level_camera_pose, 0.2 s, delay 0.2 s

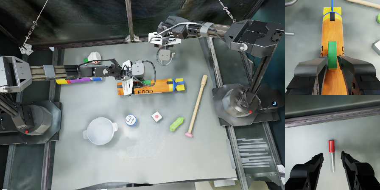R 96 769 526, 1 98 18, 100 0 -4, 36. L -8 744 309, 70 72 7, 7 2 -100, 16. Camera 835, -1 95 32, 100 1 0
R524692381501598518600500496036 L498686327570572507507502400016

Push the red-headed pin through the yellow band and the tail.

R523693384500599510600500502036 L498686327569572507507503400000
